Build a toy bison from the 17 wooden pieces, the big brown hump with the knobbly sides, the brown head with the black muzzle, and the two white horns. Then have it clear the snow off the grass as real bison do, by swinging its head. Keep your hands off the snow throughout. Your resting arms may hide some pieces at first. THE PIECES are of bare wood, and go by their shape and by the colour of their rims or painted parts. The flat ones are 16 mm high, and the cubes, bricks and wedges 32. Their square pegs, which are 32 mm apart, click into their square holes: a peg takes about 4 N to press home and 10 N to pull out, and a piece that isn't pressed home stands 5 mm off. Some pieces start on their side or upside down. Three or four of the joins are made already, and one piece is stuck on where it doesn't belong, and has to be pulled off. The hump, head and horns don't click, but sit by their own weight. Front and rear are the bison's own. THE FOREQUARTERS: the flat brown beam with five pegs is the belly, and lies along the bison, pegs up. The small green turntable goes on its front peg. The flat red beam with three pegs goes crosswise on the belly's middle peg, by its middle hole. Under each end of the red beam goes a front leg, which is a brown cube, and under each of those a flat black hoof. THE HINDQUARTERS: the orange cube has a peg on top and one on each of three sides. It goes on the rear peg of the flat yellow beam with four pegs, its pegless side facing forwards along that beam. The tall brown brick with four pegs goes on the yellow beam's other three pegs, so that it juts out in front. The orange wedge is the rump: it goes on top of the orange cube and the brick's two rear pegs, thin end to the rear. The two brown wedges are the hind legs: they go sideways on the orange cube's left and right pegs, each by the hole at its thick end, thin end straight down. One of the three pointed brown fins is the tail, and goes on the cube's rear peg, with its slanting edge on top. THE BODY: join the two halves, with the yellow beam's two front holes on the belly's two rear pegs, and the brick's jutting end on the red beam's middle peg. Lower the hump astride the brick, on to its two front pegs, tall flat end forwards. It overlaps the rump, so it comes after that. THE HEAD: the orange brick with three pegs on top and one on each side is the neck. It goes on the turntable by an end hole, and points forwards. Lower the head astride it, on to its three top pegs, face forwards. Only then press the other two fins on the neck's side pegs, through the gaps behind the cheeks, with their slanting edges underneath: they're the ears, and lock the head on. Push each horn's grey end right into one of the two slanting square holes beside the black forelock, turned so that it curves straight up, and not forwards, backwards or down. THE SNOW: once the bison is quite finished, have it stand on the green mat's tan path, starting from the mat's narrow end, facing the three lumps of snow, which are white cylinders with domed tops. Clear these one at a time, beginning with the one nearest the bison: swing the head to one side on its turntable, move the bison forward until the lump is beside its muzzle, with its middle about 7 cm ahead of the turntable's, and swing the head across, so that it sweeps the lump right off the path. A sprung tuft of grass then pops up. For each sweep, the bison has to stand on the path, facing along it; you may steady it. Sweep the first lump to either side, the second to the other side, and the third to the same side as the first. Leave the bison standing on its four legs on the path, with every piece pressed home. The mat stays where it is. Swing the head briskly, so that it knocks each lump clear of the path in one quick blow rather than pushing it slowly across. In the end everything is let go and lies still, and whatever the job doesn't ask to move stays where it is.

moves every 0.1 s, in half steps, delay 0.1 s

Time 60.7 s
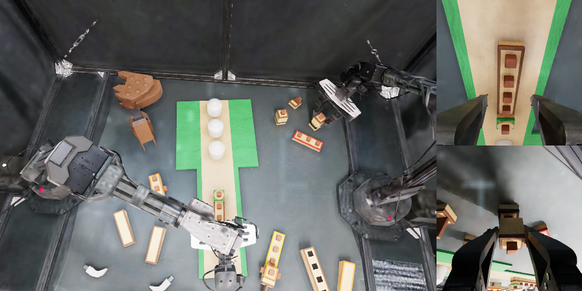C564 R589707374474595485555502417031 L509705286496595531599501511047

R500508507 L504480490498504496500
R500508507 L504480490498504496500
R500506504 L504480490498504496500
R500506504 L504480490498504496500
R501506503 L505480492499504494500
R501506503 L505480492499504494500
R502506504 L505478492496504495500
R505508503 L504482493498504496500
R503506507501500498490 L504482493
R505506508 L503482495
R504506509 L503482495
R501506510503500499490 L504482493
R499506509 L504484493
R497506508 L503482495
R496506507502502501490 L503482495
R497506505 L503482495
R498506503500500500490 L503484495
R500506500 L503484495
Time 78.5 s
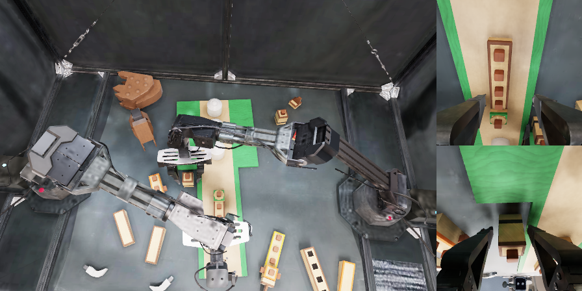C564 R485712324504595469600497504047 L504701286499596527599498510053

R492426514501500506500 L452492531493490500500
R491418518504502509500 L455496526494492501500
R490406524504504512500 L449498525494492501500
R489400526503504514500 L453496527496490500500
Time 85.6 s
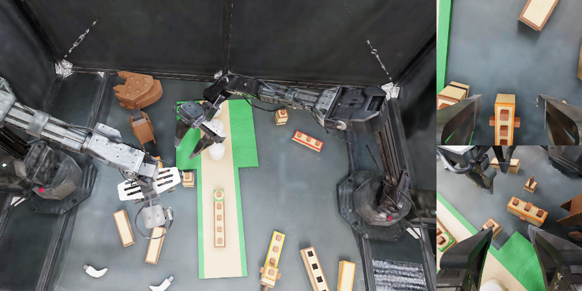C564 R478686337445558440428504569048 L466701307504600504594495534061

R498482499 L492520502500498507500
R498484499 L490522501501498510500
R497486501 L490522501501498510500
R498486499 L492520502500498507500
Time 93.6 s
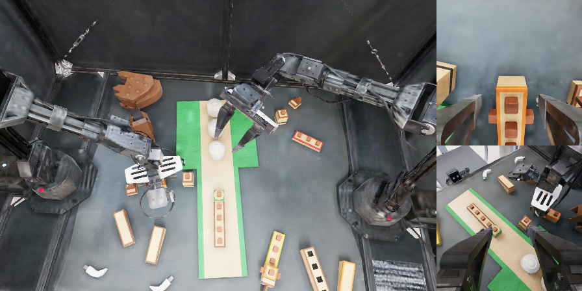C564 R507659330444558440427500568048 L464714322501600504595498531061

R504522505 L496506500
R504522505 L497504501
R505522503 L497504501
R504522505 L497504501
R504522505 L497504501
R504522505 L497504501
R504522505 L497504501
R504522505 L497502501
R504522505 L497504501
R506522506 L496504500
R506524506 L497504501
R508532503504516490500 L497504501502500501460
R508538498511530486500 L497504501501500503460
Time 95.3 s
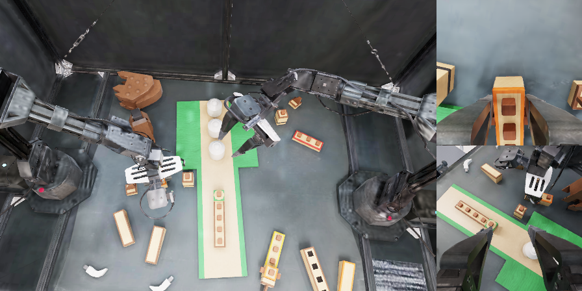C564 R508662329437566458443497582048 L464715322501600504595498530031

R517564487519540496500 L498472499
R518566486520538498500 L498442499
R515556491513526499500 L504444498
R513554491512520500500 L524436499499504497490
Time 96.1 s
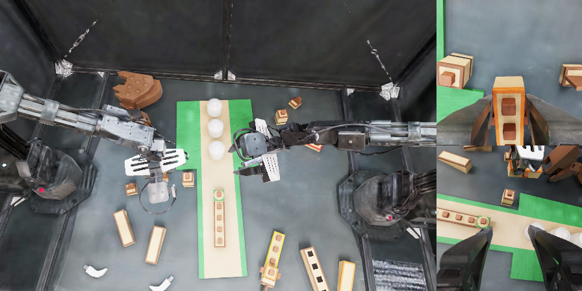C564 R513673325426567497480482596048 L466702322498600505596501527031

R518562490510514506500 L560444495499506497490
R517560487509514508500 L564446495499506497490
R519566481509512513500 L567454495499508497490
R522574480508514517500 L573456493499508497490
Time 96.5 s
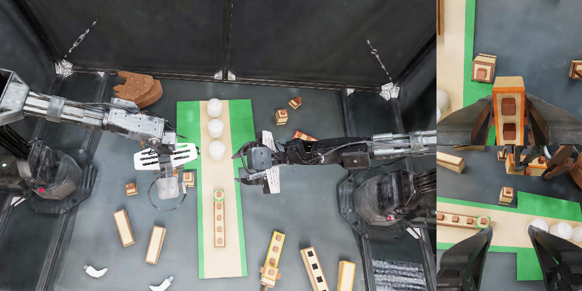C564 R515678323421561507490476597048 L475693322499600505597500524031

R524578477505510522500 L580458493499508497490
R526584474501506522500 L582462490498508499490
R526582474496500521500 L583468488498508499490
R527580472492496521500 L585470489499508497490
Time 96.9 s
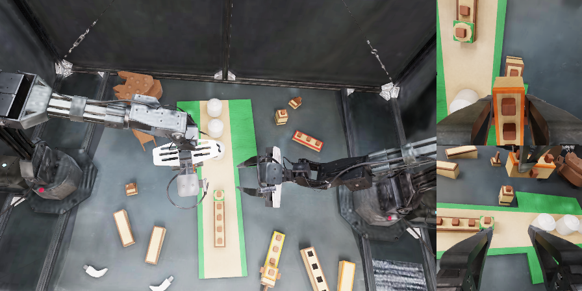C564 R518686320413547516504476597048 L487687322499600505598500520031

R530578471483492520500 L585480485499510497490
R529574469478490520500 L584488482498512496490
R524558480486492510500 L557492481499510497490
R524552484484494507500 L540506478500508496490
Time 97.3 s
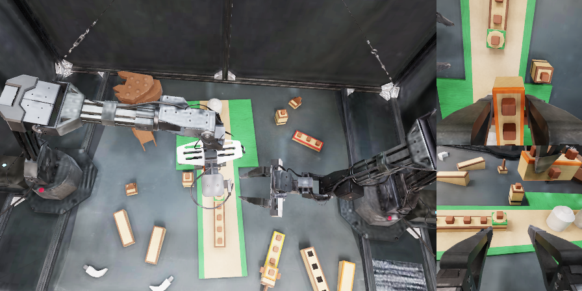C564 R521695315406531510507488599048 L502685321499600504599501515031

R525552487478494505500 L532518475500510496490
R526552488478494505500 L533522473499512494490
R524542492486494500500 L524508480499508494490
R521536492494496494500 L514504481498504496490
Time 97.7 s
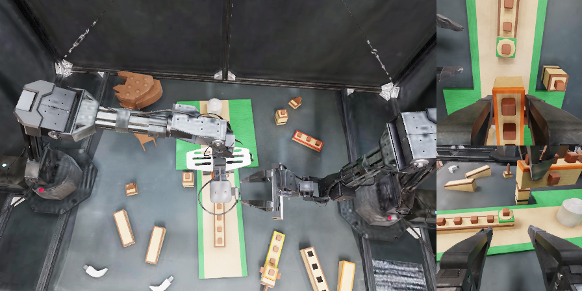C564 R521699314403524505505501600048 L507690319499600504599501511031

R520532494498498492500 L508506479
R521532497499498490500 L508506476
R520532494499498490500 L503508476
R520532494499498490500 L500510477
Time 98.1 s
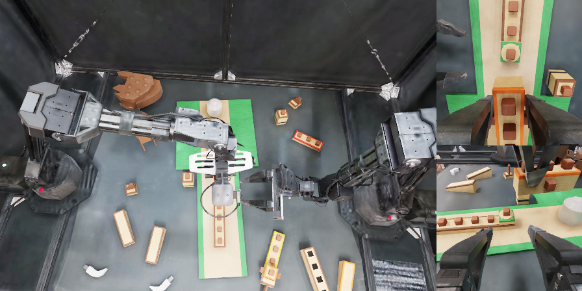C564 R522699314403522505505502600048 L508692318500600504599500510031

R520530494499496490500 L499510478
R520530494499496490500 L499510478
R520532494499496490500 L500508481
R519530496501498491500 L499502483
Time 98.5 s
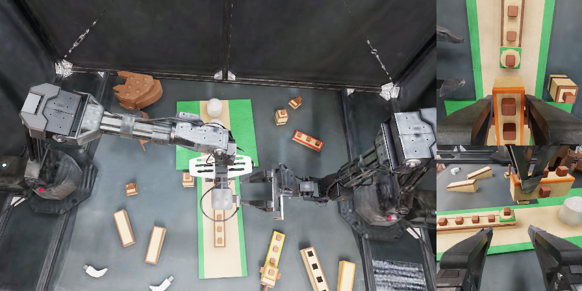C564 R522699313403523504505502600048 L508695316500600504600500509031

R521530497499498490500 L500498486
R519530496499498490500 L500494486
R519530496501498491500 L501494487
R519528496500498493500 L501494487
R519528496500498493500 L501494487
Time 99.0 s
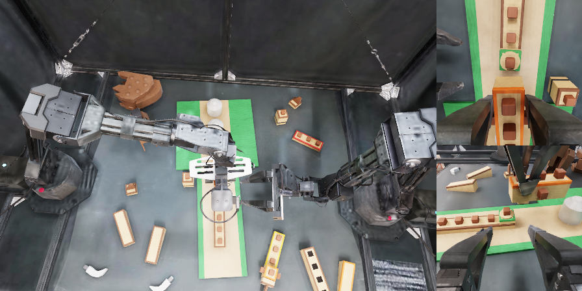C564 R522699314403523505505502600048 L508696316500600504600500509031

R520530494499498490500 L501492487
R520532494499496490500 L501492487
R520530494499496490500 L500492488
R520530494499498490500 L500492493
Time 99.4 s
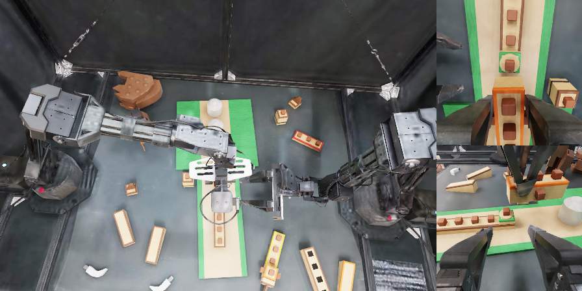C564 R522699314403522505505502600048 L508696315500600504600500509031

R520530494499498490500 L501494498
R519530496501498491500 L500494500
R520530494501496491500 L500494500
R519528493501496491500 L500494500
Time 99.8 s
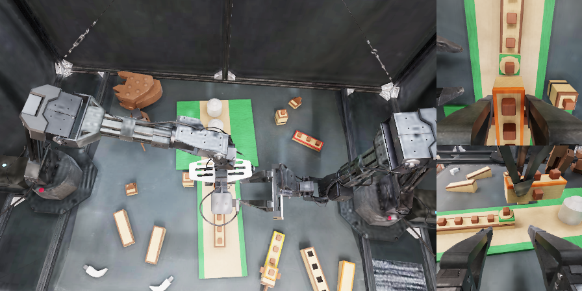C564 R522699314403522505506503600048 L508696314500600504600500509031

R520530494499498490500 L500494500
R520530494499498490500 L500494500
R519530496501496491500 L500494500
R520530494501496491500 L500494500
R520530494499496490500 L500494500
R519530496499498490500 L500494500
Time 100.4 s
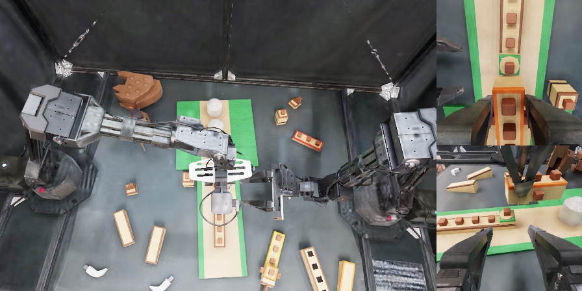C564 R522699313403522504505502600048 L508696314500600504600500509031

R519530496499498490500 L500494500
R519528496501498491500 L502496501
R519528496501498491500 L500496500
R519528496501498491500 L500496500
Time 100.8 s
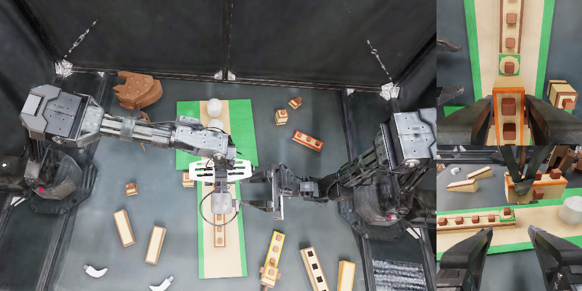C564 R522699314403523505505503600048 L508696314500600504600500509031

R520528494501496491500 L500496500
R519528493501496491500 L500496500
R519528496501496491500 L500496500
R519528496501498491500 L502494501
R519528496501498491500 L502496501
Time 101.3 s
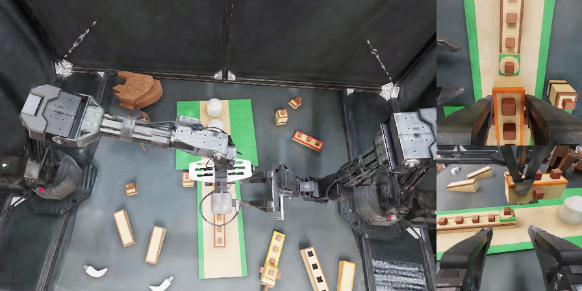C564 R522699313403523504505502600048 L508696314500600504600500509031

R519528496501498491500 L500496500
R519528496501498491500 L500496500
R520528494501496491500 L503494499
R519528493501496491500 L502494501
R520528494501496491500 L500496500
R519528496501496491500 L500494500
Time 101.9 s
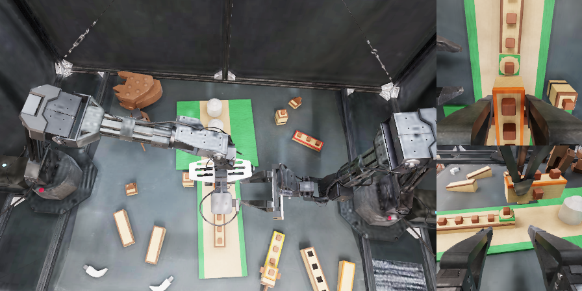C564 R522699314403523505505503600048 L508696314500600504600500509031

R519528496501498491500 L502494501
R519528496499498490500 L503494499
R519528496501498491500 L500496500
R519528496501498491500 L502496501
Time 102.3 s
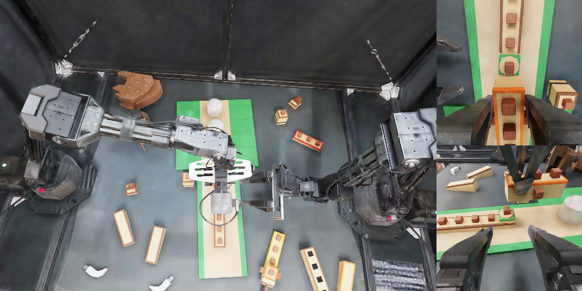C564 R522700314403523504505502600048 L508696314500600504600500509031

R518526494500498493500 L500494500
R518526494500496493500 L503494499
R519528493501496491500 L502496501
R520530494501496491500 L500496500
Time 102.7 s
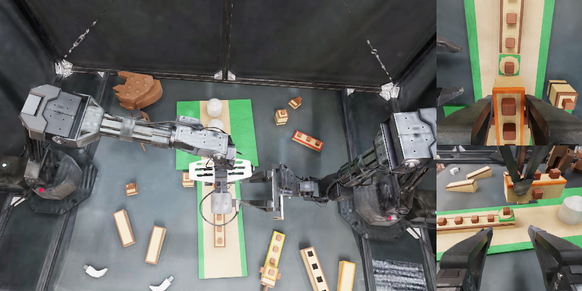C564 R522699314403523505505502600048 L508696314500600504600500509031

R520530494501496491500 L503494499
R519528496501498491500 L500494500
R519530496499498490500 L503494499
R519530496499498490500 L500494500
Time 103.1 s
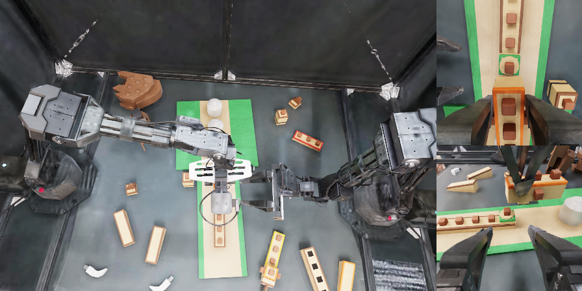C564 R522699313403522504505502600048 L508696314500600504600500509031

R519530496499498490500 L500502496501502498490
R519528496501496491500 L503508492501504498490
R519528496501496491500 L502510489500506500490
R519528496499498490500 L502514489500508500490
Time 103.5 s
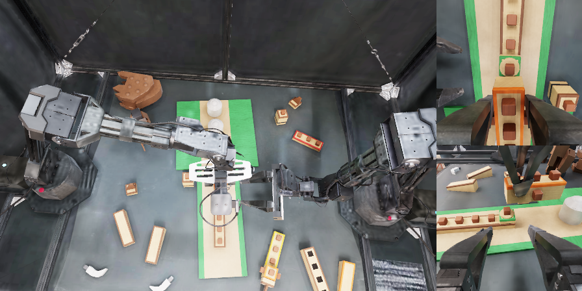C564 R522699313403523504505502600048 L508697314501600504600499508031

R519528496501498491500 L502518489502508501490
R519526496500498493500 L500522488501508503490
R519526496500498493500 L498522492501508503490
R519528496501498491500 L497522493500506504490
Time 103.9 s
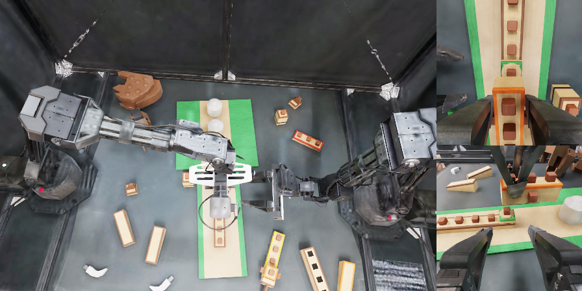C564 R522699314403523504505502600048 L509697312502600504600498506031

R519530496499498490500 L498520499
R520530494499498490500 L498518499
R519528496501496491500 L498516499
R519528493501496491500 L497518501
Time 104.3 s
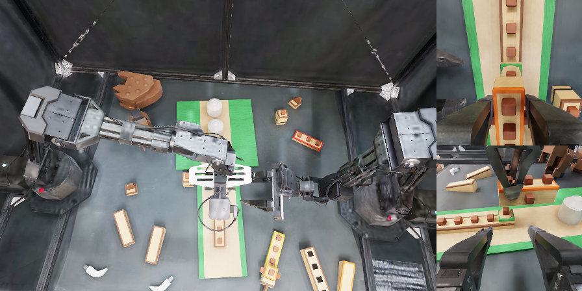C564 R522699314403523505506502600048 L508698311502600503600498504031

R519528493501498491500 L499510502
R520528494501498491500 L500506500
R519528493501496491500 L499506502
R519528493501496491500 L499506502
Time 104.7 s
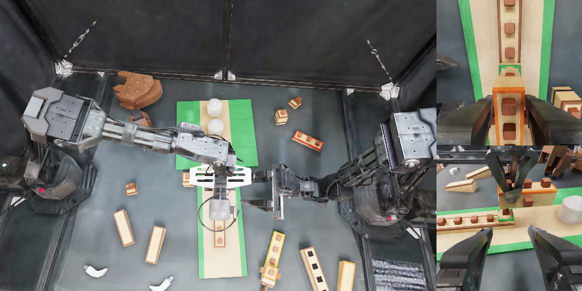C564 R522699314403523505506503600048 L508699311501600503600499504031

R519528493501496491500 L499506502
R519528493501496491500 L500504500
R519528493501496491500 L500504500
R519528496501498491500
R519528496501498491500
R520528494501496491500 L500506500
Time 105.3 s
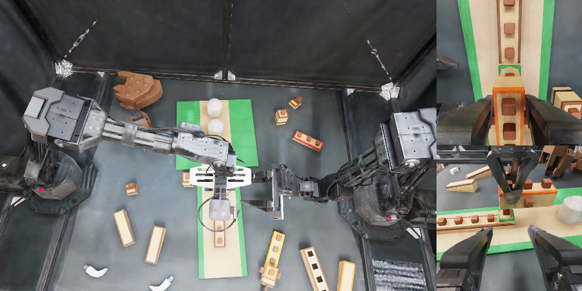C564 R522699314403523505506503600048 L508699311500600503600499503031

R519528493501496491500 L501510498
R519528493501496491500 L500512496500498500490
R519528496501498491500 L499516494
R519528496501498491500 L499510494
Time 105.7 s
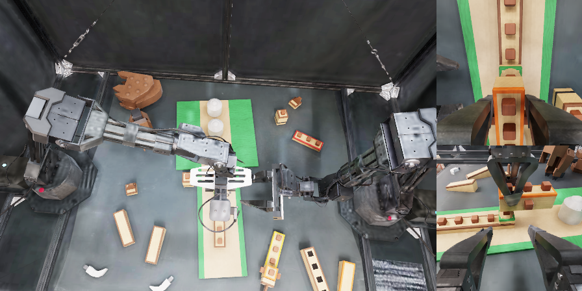C564 R522699314403523505505503600048 L508700311501600503600499503031

R520528494501496491500 L498508496
R519528493501496491500 L497510498
R519528493501496491500 L497516498
R519528496501498491500 L498514499
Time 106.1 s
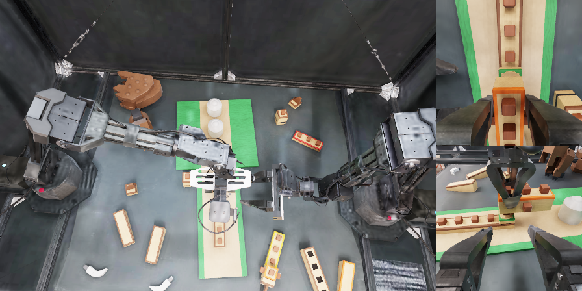C564 R522699314403523505505503600048 L508702311501600503600499503031

R519528496501496491500 L498510496
R519528496501498491500 L497510498
R519528493501498491500 L497510498
R519528493501496491500 L497510498
R519528493501496491500 L498510499
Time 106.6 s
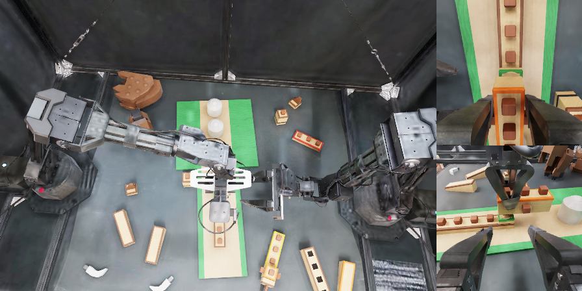C564 R522699314403523505506503600048 L509702311501600503600499503031

R519528493501496491500 L497510498
R519528493501496491500 L497508498
R519528496501498491500 L498508499
R519528496501498491500 L499506497
R520528494501496491500 L497508498
R519528493501496491500 L496510500
R520528494501496491500 L496510500
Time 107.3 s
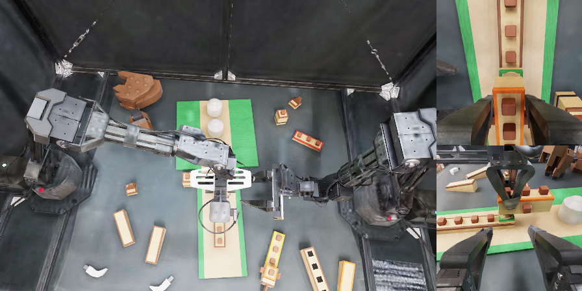C564 R522699314403523505506503600048 L509702311501600503600499503031

R519528496501498491500 L497508498
R518528494501498491500 L498508499
R519528493501496491500 L499508497
R519528493501496491500 L498508499
R520528494501496491500 L498508499
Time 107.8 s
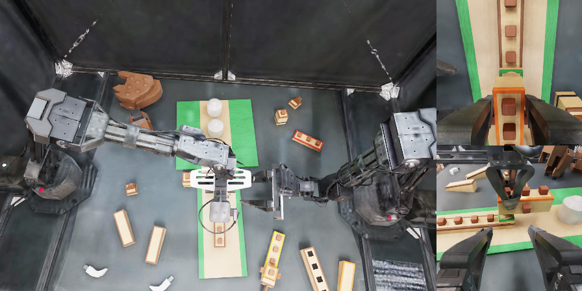C564 R522699314403523505506503600048 L509702311501600503600499503031

R519528496501498491500 L496510500
R519528496501498491500 L497508498
R520528494501496491500 L499508497
R519528493501496491500 L498506499
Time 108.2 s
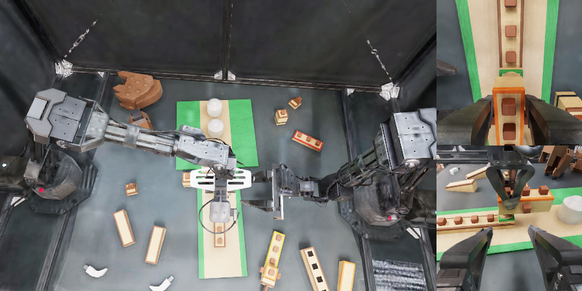C564 R522699314403523505506503600048 L509702311501600503600499503031

R519528493501496491500 L498508499
R519528496501498491500 L497508498
R519528496501498491500 L497508498
R519528496501498491500 L497508498
R519528493501496491500 L496506495
R519528493501496491500 L498506496
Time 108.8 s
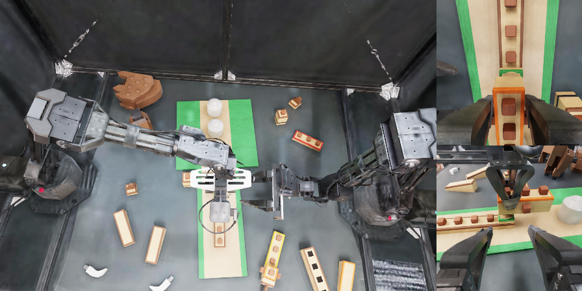C564 R522699314403523505506503600048 L509702311501600503600499504031

R519528493501496491500 L500506496498498499490
R520528494501496491500 L500506496
R520528494501496491500 L501506498
R518528494501498491500 L502504501501498498490
R519528496501498491500 L500504500
R519528496501498491500 L498506503502498501490
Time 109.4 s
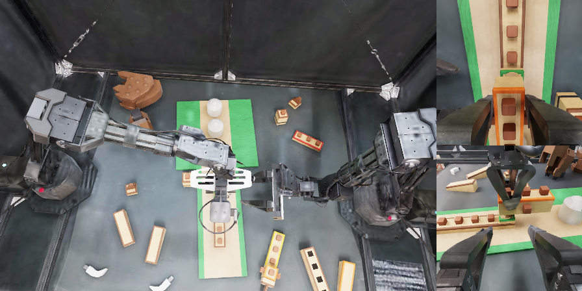C564 R522699314403523505505502600048 L509702311502600503600498504031

R519528493501496491500 L495506504
R519528493501496491500 L493506503503500502490
R520528494501496491500 L492506502
R520528494501496491500 L491506499500498504490
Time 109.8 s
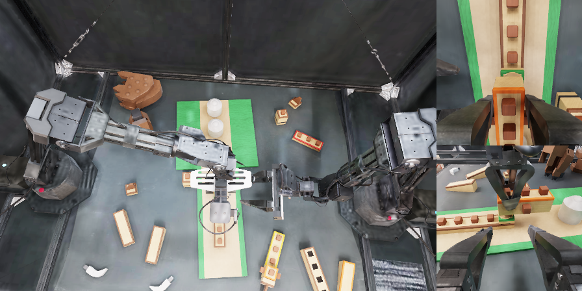C564 R522699314403523505506503600048 L509702311502600504600498504031

R519528493501496491500 L491506499
R519528496501498491500 L492506497
R519528493501496491500 L493506496496498502490
R519528496501498491500 L496506495
R519528496501498491500 L499506494
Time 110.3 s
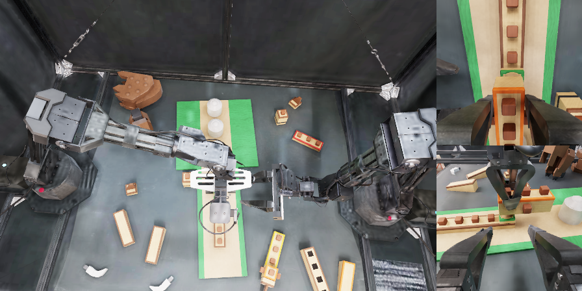C564 R522699314403523505505502600048 L509702311502600504600498504031

R519528496501498491500 L500506496498500499490
R520528494501496491500 L501506498
R519528493501496491500 L499506502500500500490
R518528494501498491500 L500506504503498499490
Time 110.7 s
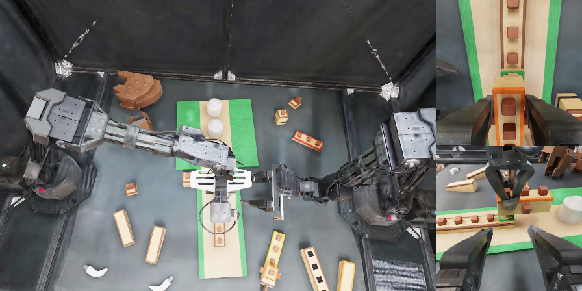C564 R522699314403523505506503600048 L509702310502600503600498504031

R519528496501498491500 L497506505503500502490
R519528496501496491500 L496504507
R519528493501496491500 L491506506502498504490
R519528493501496491500 L489506507501498506490
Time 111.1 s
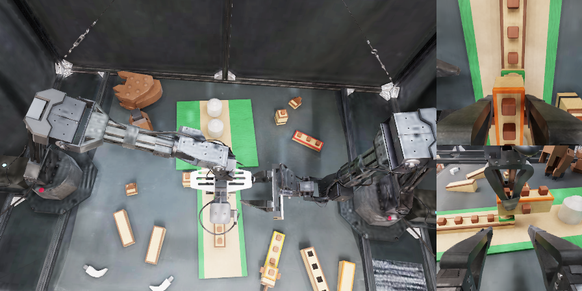C564 R522699314403523505505502600048 L509702310502600504600498504031

R519528496501498491500 L488506504500498507490
R519528496501498491500 L488506500499498506490
R519528496501498491500 L492506497
R519528493501496491500 L493506496496498502490
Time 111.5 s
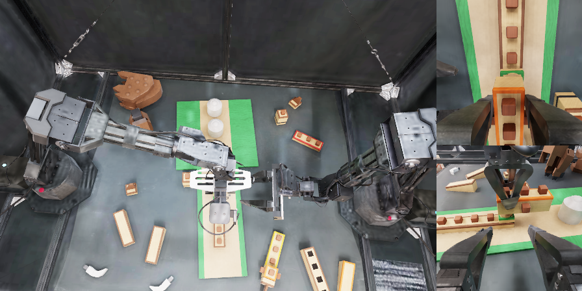C564 R522699314403523505506503600048 L508702310501600504600499504031

R519528493501496491500 L499508494
R519528493501496491500 L501508494496498500490
R520528494501496491500 L503506495498500499490
R520528494501496491500 L504506500499500497490
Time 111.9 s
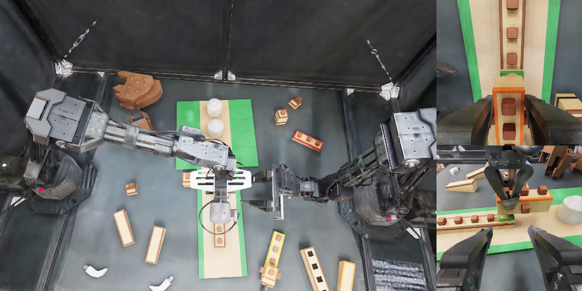C564 R522699314403523505506503600048 L509702310502600503600498504031

R518528494501498491500 L499506502500500500490
R519528496501498491500 L495506504501500503490
R519528496501498491500 L492510505
R519528493501496491500 L495512504
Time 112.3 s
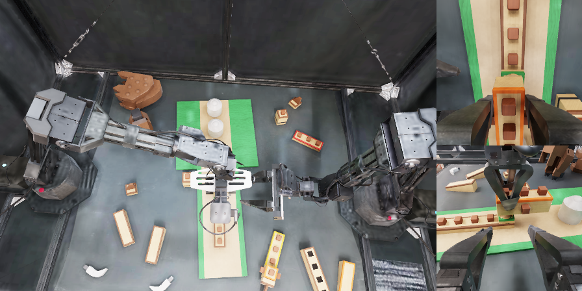C564 R522699314403523505506503600048 L509702310502600503600498504031

R519528493501496491500 L494512501
R519528493501496491500 L493512503
R520528494501496491500 L495510504
R520528494501496491500 L495510504
R519528496501498491500 L495510504
R519528496501498491500 L495510504
R518528494501498491500 L495512504
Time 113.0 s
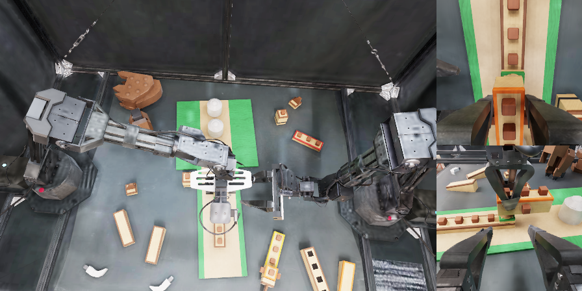C564 R522699314403523505505502600048 L509702310502600503600498504031

R520528494501496491500 L493512503
R519528493501496491500 L495510504
R520528494501496491500 L496510502
R519528496501498491500 L495510504
R518528494501498491500 L495510504
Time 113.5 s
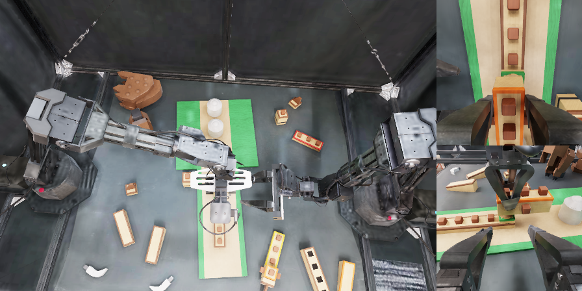C564 R522699314403523505505502600048 L509702310502600503600498504031

R519528493501496491500 L495510504
R519528493501496491500 L496510502
R520528494501496491500 L495510504
R519528496501498491500 L496510502
